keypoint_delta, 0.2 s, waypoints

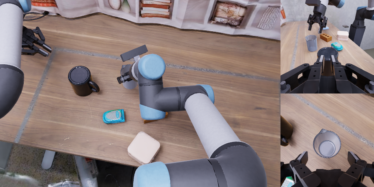R -27 918 540, -22 88 42, 89 1 45, 85. L -365 858 611, 84 35 -41, -44 0 -90, 15. Camera 1045, 0 90 45, 100 0 0

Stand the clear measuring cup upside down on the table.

R482553528498503496506503499 L500500502502499501499499493
